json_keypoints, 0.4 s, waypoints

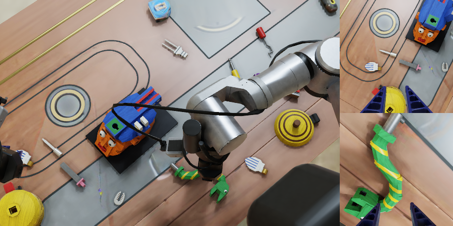R 289 -69 58, -6 6 -100, 69 -72 -9, 38. L 526 267 305, 26 -43 -86, -86 -51 -1, 26. Camera 142 183 1201, 26 -21 -94, -63 -78 0
{"right": {"points": [296.5, -76.9, 177.8, 269.5, -48.4, 60.8, 309.2, -90.1, 55.8]}, "left": {"points": [495.0, 319.2, 408.8, 506.3, 255.7, 305.0, 545.9, 278.9, 305.2]}}

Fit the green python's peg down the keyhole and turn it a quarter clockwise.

{"right": {"points": [292.8, -73.4, 136.6, 267.1, -45.9, 19.2, 306.4, -86.4, 14.7]}, "left": {"points": [494.9, 319.1, 408.8, 506.8, 256.0, 305.0, 545.4, 278.7, 305.3]}}
